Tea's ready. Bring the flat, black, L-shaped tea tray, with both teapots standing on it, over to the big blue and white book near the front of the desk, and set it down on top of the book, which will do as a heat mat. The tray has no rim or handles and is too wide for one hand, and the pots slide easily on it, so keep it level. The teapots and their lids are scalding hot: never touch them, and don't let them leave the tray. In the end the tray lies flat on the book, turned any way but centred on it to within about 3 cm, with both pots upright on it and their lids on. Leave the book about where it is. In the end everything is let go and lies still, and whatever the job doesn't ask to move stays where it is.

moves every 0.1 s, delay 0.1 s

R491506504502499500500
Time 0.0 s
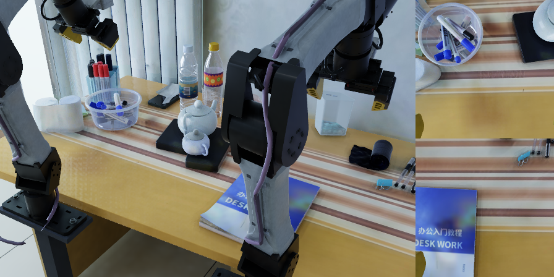C531 R564589432521588542589500455095 L431585500525587543587499452094

R482513508503497499500
R465524515506495498500
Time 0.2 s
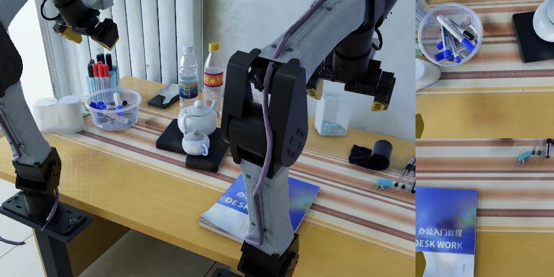C531 R563591433520588542590501456095 L431585500525587543587499452094

R455528521510494496500
R451530525513495495500
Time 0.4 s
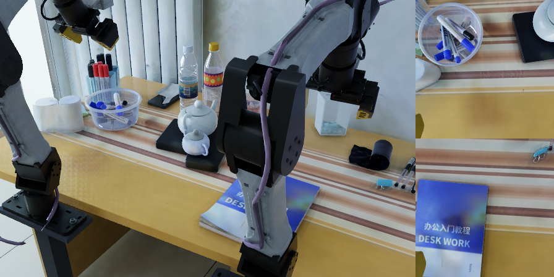C531 R556597434516588544592502462095 L431585500525587543587499452094

R455528529515497495500
R459528532516499495500
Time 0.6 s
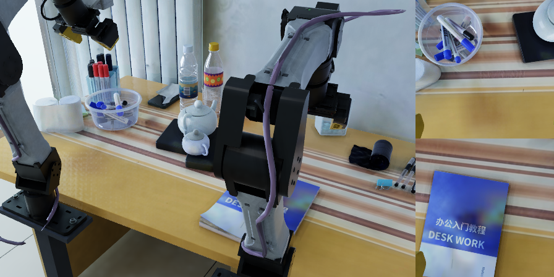C531 R545604436514587548595502469095 L431585500525587543587499452094

R460528534517500495500
R460528535518500496500
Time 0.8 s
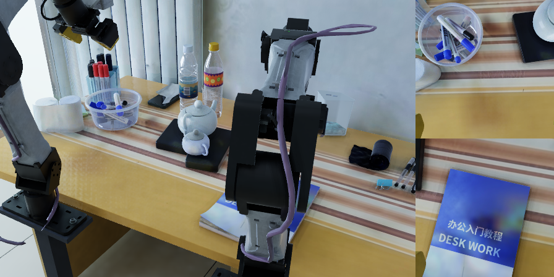C531 R536611440512584552597502474095 L431585500525587543587499452094

R460526536519501496500
R460525537520501496500
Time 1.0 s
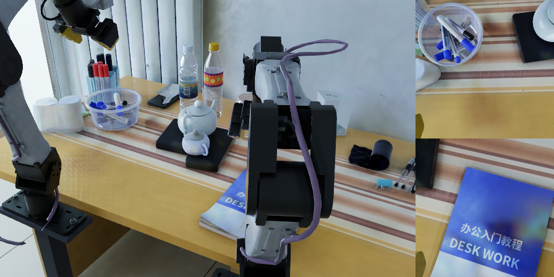C531 R528618443511582556598501479095 L431585500525587543587499452094

R459525538520501497500
R460527539520501498500
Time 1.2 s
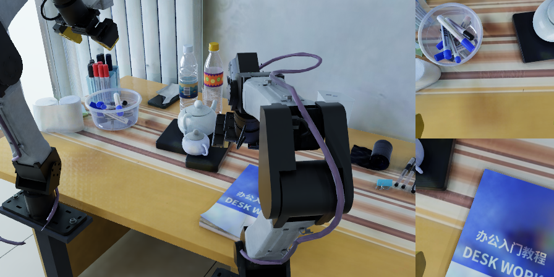C531 R520625447510578561599500484095 L431585500525587543587499452094

R460528539520500498500
R460529539521499499500
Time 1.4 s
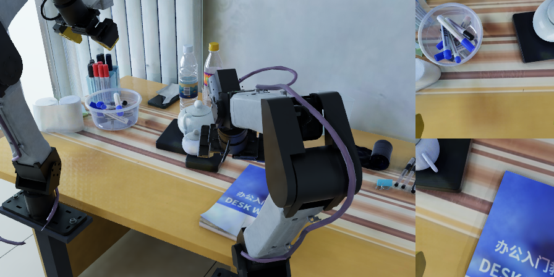C531 R512633450509576565599499487095 L431585500525587543587499452094

R460528540522499499500
R465526539521499500500
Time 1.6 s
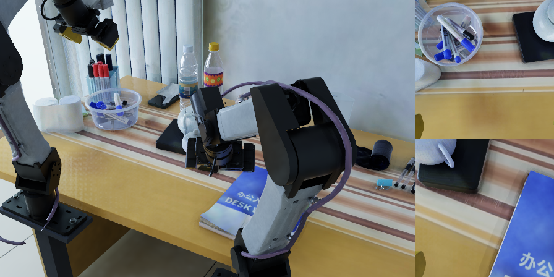C531 R505641454508572569600497491095 L431585500525587543587499452094

R470522538521499501500
R481510532520500503500
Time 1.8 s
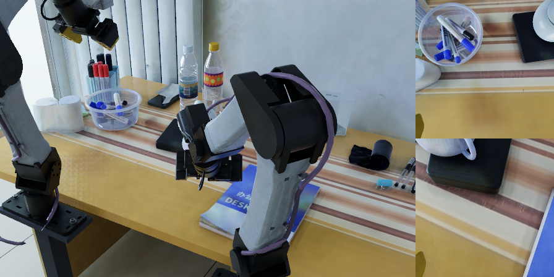C531 R500650458507569572600496494095 L431585500525587543587499452094

R488501525518500503500
R494491518515501502500
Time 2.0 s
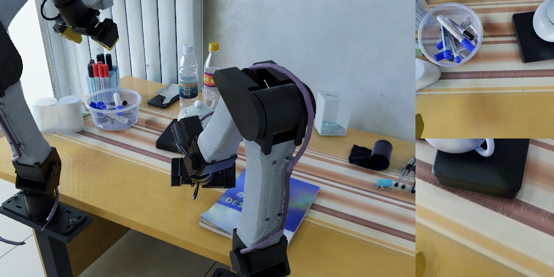C531 R497654461506565575600497495095 L431585500525587543587499452094

R496488513511501501500
R498490508507501500500
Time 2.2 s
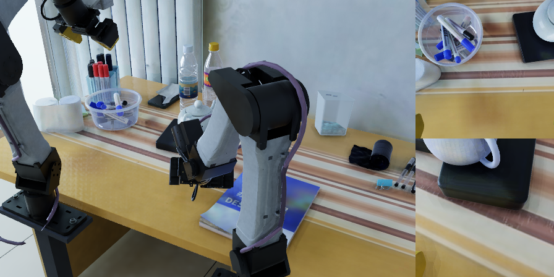C531 R496654464505561579600499495095 L431585500525587543587499452094

R500494504504501499500
R501496503503501498500
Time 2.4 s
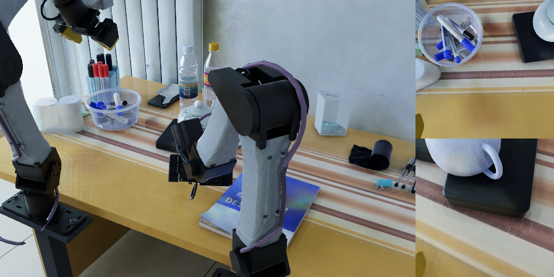C531 R495653465504559581600500495095 L431585500525587543587499452094

R501497502503501498500
R501498502
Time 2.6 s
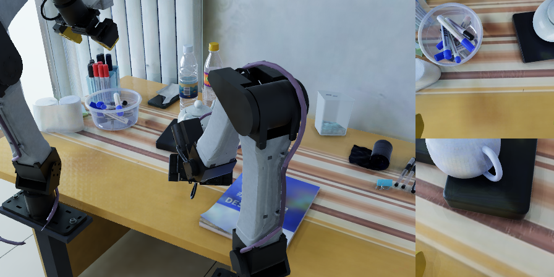C531 R495652465504558581600500495095 L431585500525587543587499452094

hold
hold
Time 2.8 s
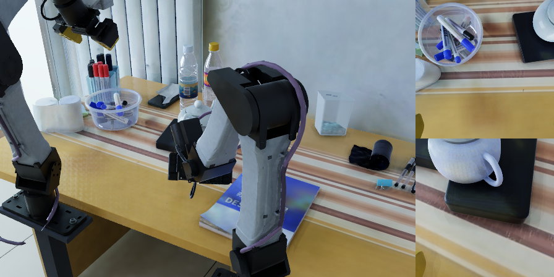C531 R495651466505556582600500494095 L431585500525587543587499452094

R501502498
R500502498
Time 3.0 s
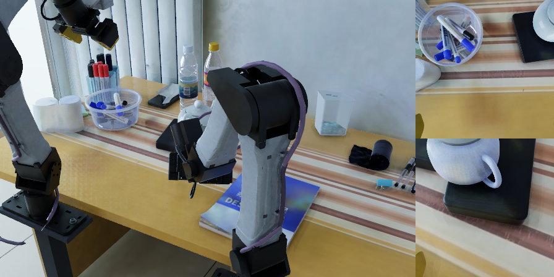C531 R496651466506556583600499494095 L431585500525587543587499452094

hold
hold
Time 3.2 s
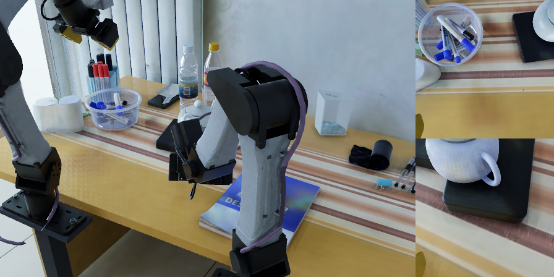C531 R496652466506556583600499494095 L431585500525587543587499452094

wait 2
R498504509502501501500
R497509517504501502500
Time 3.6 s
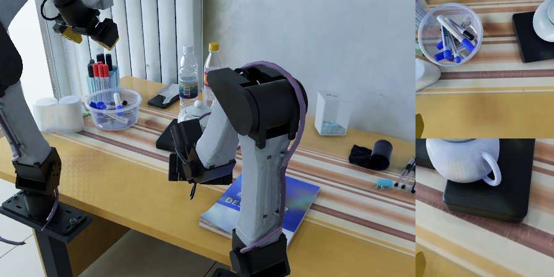C531 R496652466506556583600499494095 L431585500525587543587499452094

R499512524504501501500
R502507531506500502500
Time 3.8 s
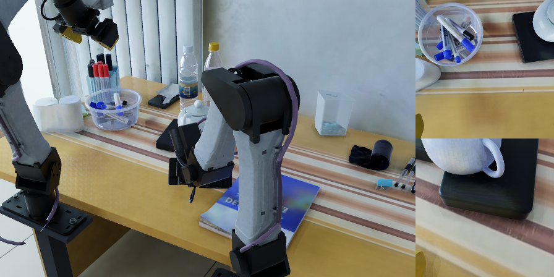C531 R495657466506558582600497494095 L431585500525587543587499452094

R502497534507500502500
R502495533505499503500
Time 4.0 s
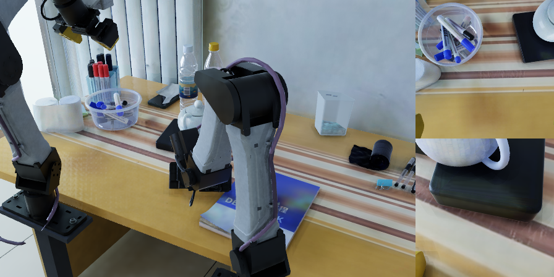C531 R496659470508557582600497493095 L431585500525587543587499452094

R496497526502500502500
R491498521501502502500
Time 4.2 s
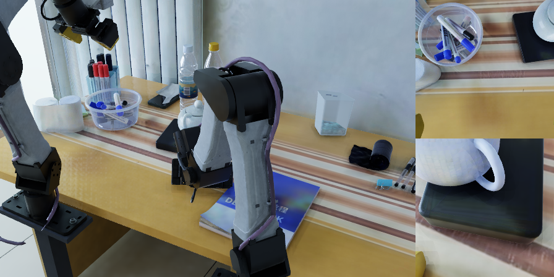C531 R497659474508555583600497492095 L431585500525587543587499452094

R491499516500507501500
R496500511499512501500
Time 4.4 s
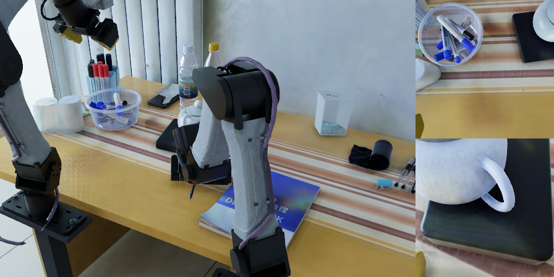C531 R496659477509554584600497491095 L431585500525587543587499452094

R500499508500515501500
R503498508501515502500
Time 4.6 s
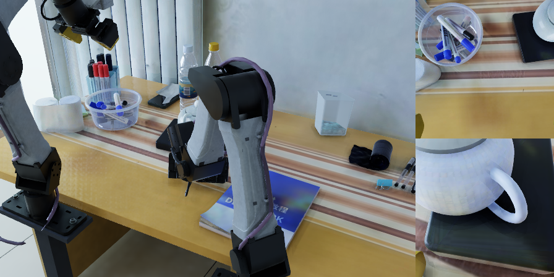C531 R495659479514554583599497486095 L431585500525587543587499452094

R502498506501511502500
R502498504501507502500
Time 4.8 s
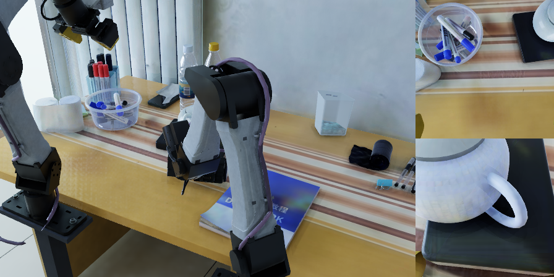C531 R495659480519554582598497480095 L431585500525587543587499452094

R502498502500504502500
R501499502500503501500
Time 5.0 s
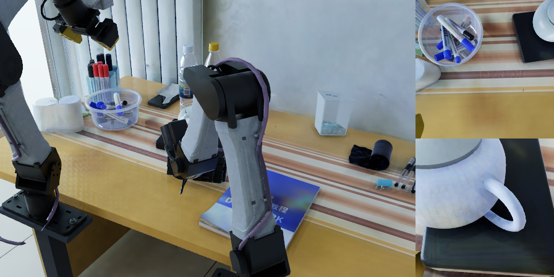C531 R495659480521553582597498477095 L431585500525587543587499452094

R501499502
R500499503
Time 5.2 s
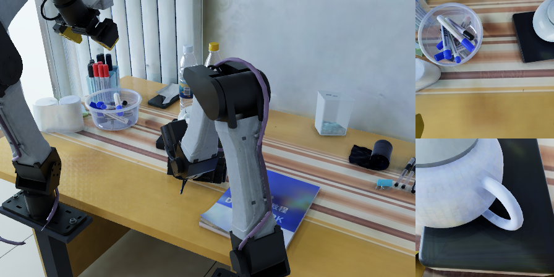C531 R496659480521554582597498476095 L431585500525587543587499452094

R500499503
hold
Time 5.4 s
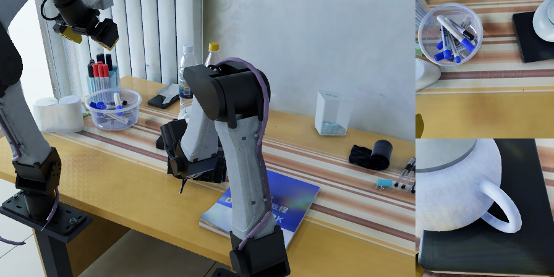C531 R496659481522553582597498475095 L431585500525587543587499452094

hold
hold
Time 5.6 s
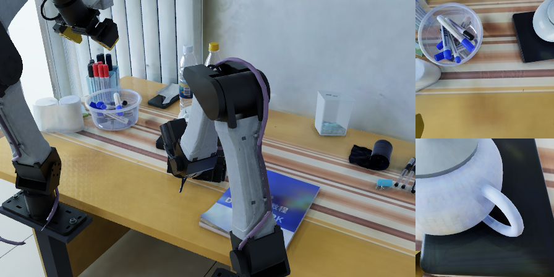C531 R495659481522554582597499475095 L431585500525587543587499452094

hold
hold
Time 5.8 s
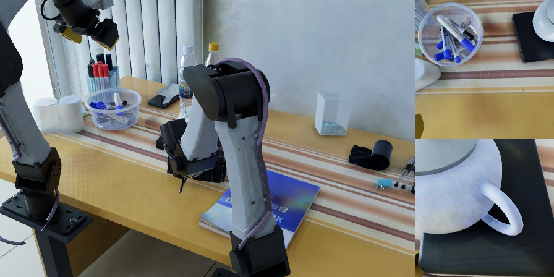C531 R496659481522554581597498475095 L431585500525587543587499452094

hold
hold
R500499500500500500460 L499506498498499498500
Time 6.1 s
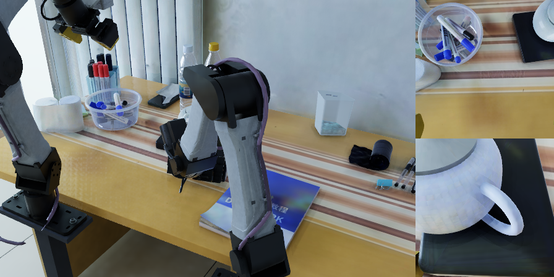C531 R496659481522554581597498475095 L431585500525587543587499452094

R500499500500500500460 L498512495497498495500
R499499499500499500460 L497523490494496491492
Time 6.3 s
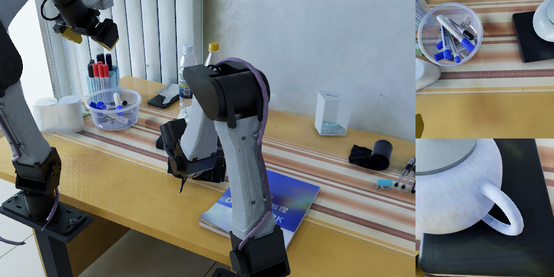C531 R496659481522554581597498475092 L431586500525587542588498452094

R498499498500498501460 L495528487492494487492
R496499495500495501460 L497528485492493483491
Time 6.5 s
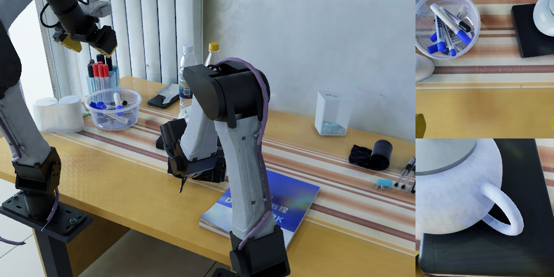C531 R496659481522554581597498475092 L429591499527588538589493454089

R494498492500492501490 L499528486492493482495
R491498487500487502490 L502529487492494481492
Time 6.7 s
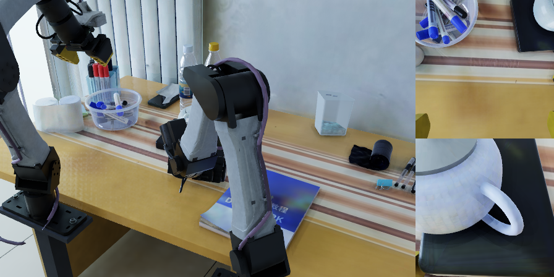C531 R496659481522554581597498475092 L427597496531589535590485459084

R487497482500483503490 L503529488492494480494
R483496480499479504490 L503529489492494480492
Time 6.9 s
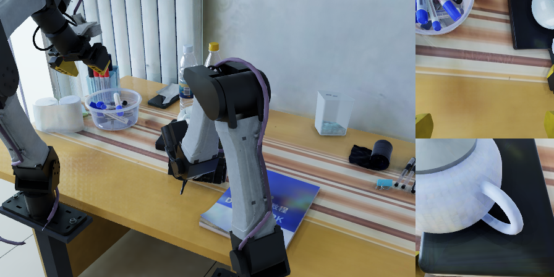C531 R496659479520553582597498477092 L427603493536588531590476464079

R479495480499477504490 L504529489493494480494
R475494481499475505490 L504528490493494480492
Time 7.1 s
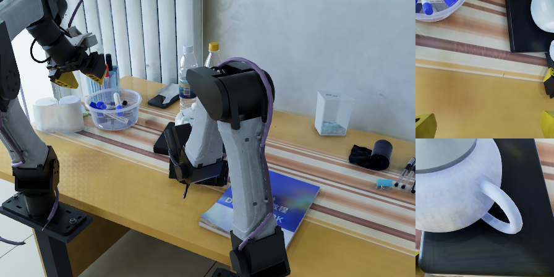C531 R496659476516553583598499482092 L426609491542586528589466470074

R472493481499473506490 L505528490493494480494
R469493481499471506490 L505528491493494480492
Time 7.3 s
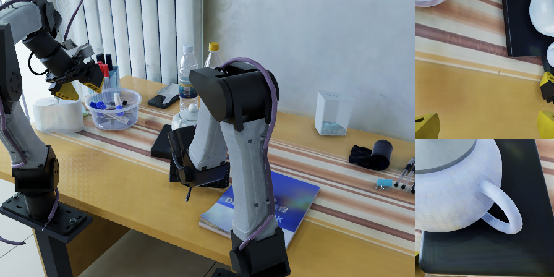C531 R496659473510554584599499489092 L425616489549583525587455478068

R466492481499470507490 L506529491493494481495
R463491480499470508490 L506529492493494481492
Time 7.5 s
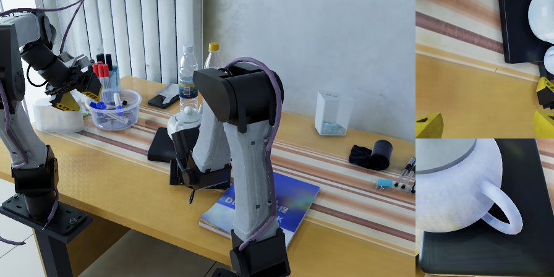C531 R495659471505555583600499495092 L425621488554581523584449483064

R461490479500470508490 L506529493493494480494
R460489478500471509490 L507530495492493480492
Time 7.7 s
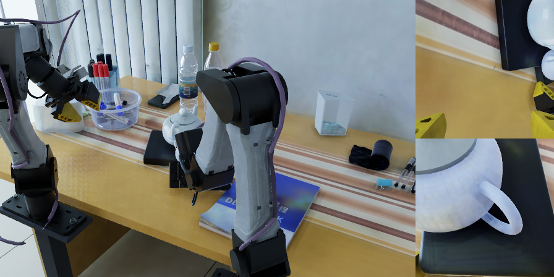C531 R494659469499556583600499502092 L425627486559578522581442489059

R460489478500473509490 L507531496492494480495
R461488478500476510490 L509531498492494480492
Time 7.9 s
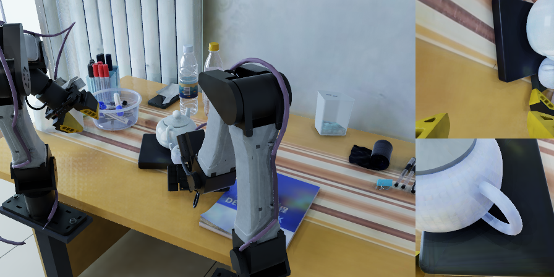C531 R492659466493557582600500509092 L425633484564574520576435496055

R461487478501479510490 L509530500492493480494
R462487480501482510490 L510528502493493481493
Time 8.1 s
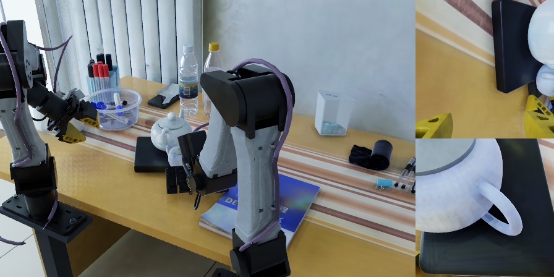C531 R491659464489558581599500513092 L426639484569570518570429502050

R463486482501484511490 L510525503494493482495
R466486486501486511490 L510519505495494484495
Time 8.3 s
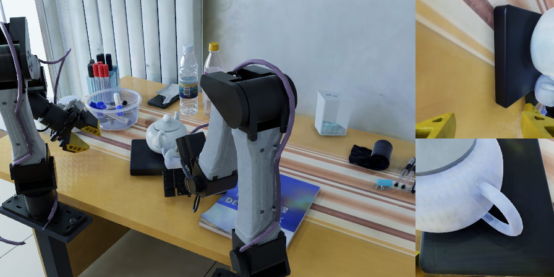C531 R489659462487558580599500517092 L427645484574565517565424508046

R470486488501487511490 L510514506496494486500
R472486491502488512490 L508507506498495488500
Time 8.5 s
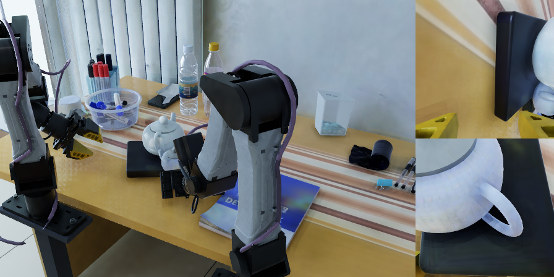C531 R488659460485559580598500518092 L428650484577561517560421512043

R473486492502489512490 L507503504498496490500
R474486493502489512490 L506499502498497492500
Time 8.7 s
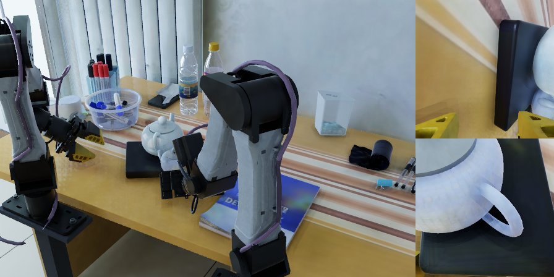C531 R488659460485559579598500519092 L429652485579559518557419514042

R474486493502489512490 L506498499498498493500
R474486493502489512490 L505497496498498494500
